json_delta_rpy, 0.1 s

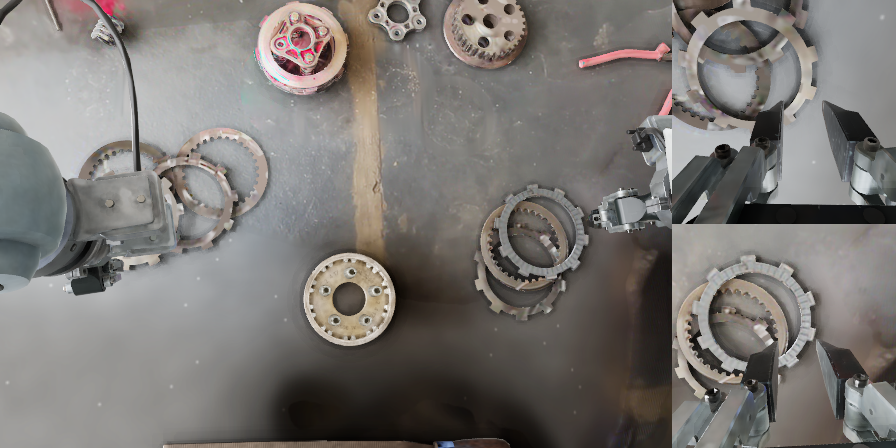R 452 -276 82, 1 0 -100, 36 -93 1, 27. L 293 229 68, 0 0 -100, -92 -40 0, 26. Camera 280 52 699, 15 -6 -99, 23 -97 10

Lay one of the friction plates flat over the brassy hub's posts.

{"right": {"grip": 0.25}, "left": {"position": {"x": -1.3, "y": -1.5, "z": -3.2}, "rotation": {"roll": -0.2, "pitch": 0.2, "yaw": 0.3}}}
